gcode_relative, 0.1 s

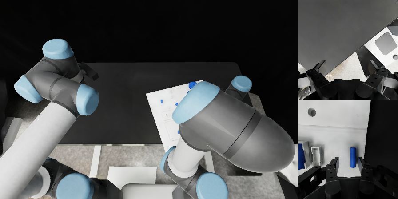R 383 -408 58, 0 0 -100, 33 -94 0, 39. L 326 253 288, -4 2 -100, -66 -75 1, 85. Camera -81 -32 942, 54 1 -84, 0 -100 -1

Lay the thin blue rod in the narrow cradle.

T1 G91 G1 X0.1 Y0.5 Z0.0
